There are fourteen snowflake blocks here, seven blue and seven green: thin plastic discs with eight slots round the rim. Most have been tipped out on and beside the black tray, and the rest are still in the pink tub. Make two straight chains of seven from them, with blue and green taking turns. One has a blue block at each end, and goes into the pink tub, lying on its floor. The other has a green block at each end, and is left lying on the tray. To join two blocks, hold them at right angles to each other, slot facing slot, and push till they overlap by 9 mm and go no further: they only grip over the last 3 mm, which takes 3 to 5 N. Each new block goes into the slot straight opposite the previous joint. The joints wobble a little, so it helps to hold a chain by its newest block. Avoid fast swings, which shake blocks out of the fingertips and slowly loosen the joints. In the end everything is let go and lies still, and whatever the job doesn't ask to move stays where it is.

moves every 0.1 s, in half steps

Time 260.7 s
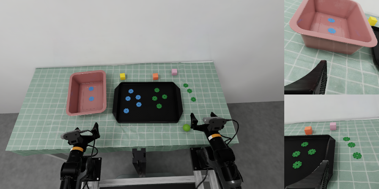C561 R576690330490537593599510507100 L431699317497544590595473516100

R499474503495498493500 L500500500500500500460
R500446504490496487500 L500500500500500500460
R495404530472486468491 L500500500500500500460
R491378555458478454491 L500500500500500500460
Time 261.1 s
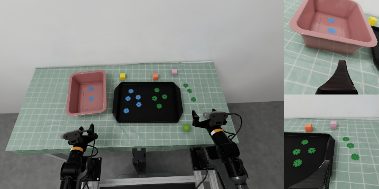C561 R575681332490547588599502510094 L431699317497544590595473516045

R487388593449470447487 L500500500500500500464
R485414620446466444491 L500500500500500500481
R482462640444464451487 L500500500500500500495
R483494648445466457490
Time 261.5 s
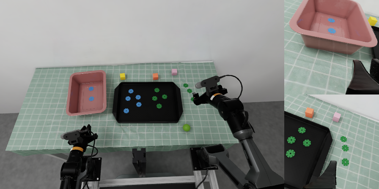C561 R572667353493574567593480531077 L431699317497544590595473516018

R485532648448466465486
R488556644450468470490
R494582631453470478487
R496596622456472481491
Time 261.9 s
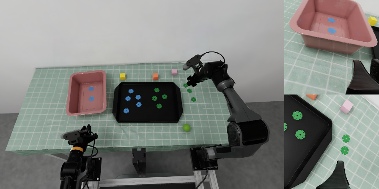C561 R569678377497591542581477554059 L431699317497544590595473516018

R501614607457474484487
R505624595461476487491
R510636580462478491495
R512642568464478495500
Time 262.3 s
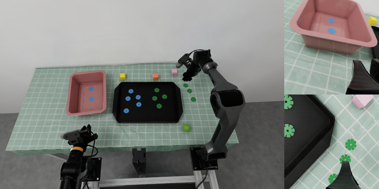C561 R569700393500598520571486569048 L431699317497544590595473516018

R513636549469482497500
R512626536473486498500
R511594522482490498500
R509566512489494500500
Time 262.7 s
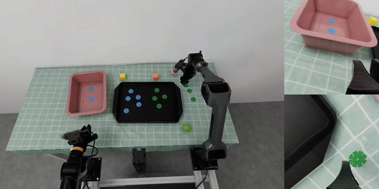C561 R570720399501600506566495575048 L431699317497544590595473516018

R509532505494496500500
R507510506
R506500504
R505498502
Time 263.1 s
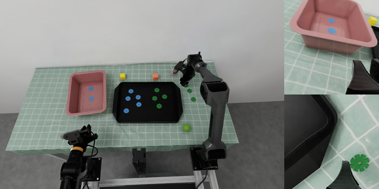C561 R570723399501600504565496576048 L431699317497544590595473516018

R505498502
R505498502
R504500500
hold
hold
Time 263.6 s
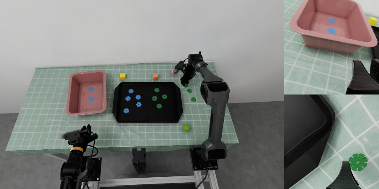C561 R571723399500600504565497576048 L431699317497544590595473516018

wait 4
R505508496
R510516494498500501500
R513528490494500500500
R513538490494500500500
R508532493
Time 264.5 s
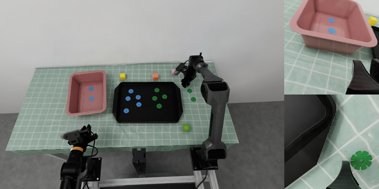C561 R573727398500600500565500576048 L431699317497544590595473516018

R503524497
R500526500
R500534500
R500534500
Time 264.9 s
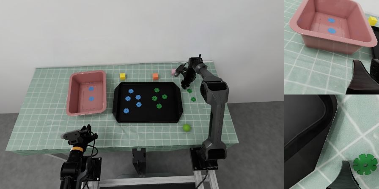C561 R573730397500600500565500576048 L431699317497544590595473516018

R500528500
R500524500
R500526500
R499526498
R501526497
R499526498500502500477
